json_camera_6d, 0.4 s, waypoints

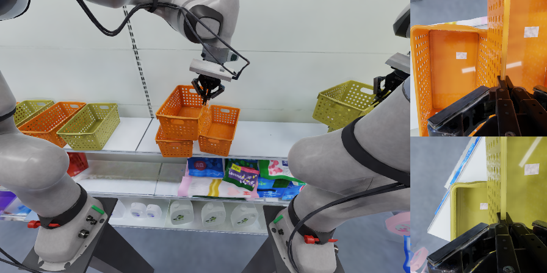R 651 -125 645, -11 65 76, -53 -68 51, 4. L -1 -141 689, -18 73 66, -96 -26 2, 3. Camera 622, 0 -74 -68
{"right": {"position": [0.651, -0.125, 0.645], "rotation": [-0.843, 0.343, -0.414, -0.527, -0.682, 0.507], "gripper": 0.004}, "left": {"position": [-0.001, -0.141, 0.689], "rotation": [-0.188, 0.636, -0.748, -0.965, -0.262, 0.020], "gripper": 0.003}}

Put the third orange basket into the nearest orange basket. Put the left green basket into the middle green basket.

{"right": {"position": [0.706, -0.127, 0.634], "rotation": [-0.891, 0.282, -0.355, -0.444, -0.701, 0.558], "gripper": 0.000}, "left": {"position": [0.070, -0.136, 0.671], "rotation": [-0.238, 0.617, -0.750, -0.952, -0.300, 0.055], "gripper": 0.000}}
